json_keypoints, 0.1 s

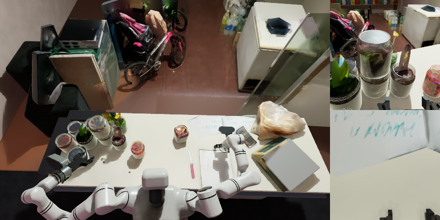R 402 -426 21, 26 1 -97, 1 -100 -1, 61. L 237 413 238, 75 -33 -58, -38 -93 5, 62. Camera -149 -31 1302, 56 0 -83, 2 -100 1
{"right": {"points": [371.5, -427.8, 137.3, 402.2, -385.4, 21.9, 402.7, -466.8, 20.8]}, "left": {"points": [147.2, 453.1, 307.4, 221.3, 375.2, 240.1, 252.2, 451.1, 236.2]}}

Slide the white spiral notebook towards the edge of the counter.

{"right": {"points": [342.0, -439.4, 136.8, 369.8, -399.1, 19.8, 365.3, -481.0, 19.3]}}
